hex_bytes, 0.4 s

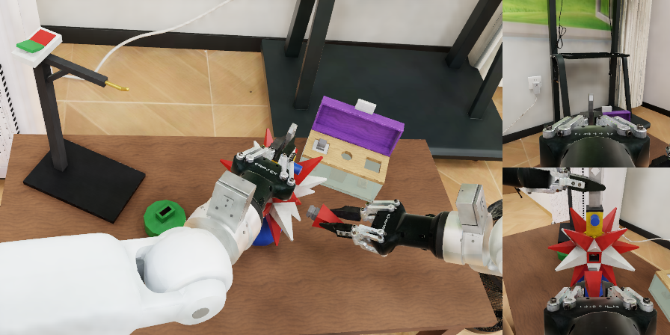R 245 718 463, -76 51 39, 46 0 89, 26. L 157 596 521, 46 17 87, 89 -1 -46, 7. Camera 1130, 13 79 60, 99 -16 0

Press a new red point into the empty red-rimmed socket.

83B8088538117E07EACBC800800800800800800FFF
